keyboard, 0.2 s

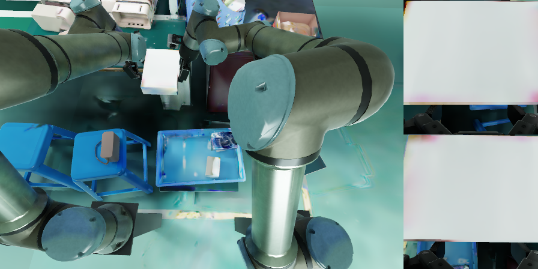R -77 676 566, -34 94 -1, 0 1 100, 88. L -234 673 570, 34 94 0, -1 0 -100, 88. Camera 1522, 2 92 38, 100 -2 0

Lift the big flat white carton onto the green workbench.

R> w12 L> w12
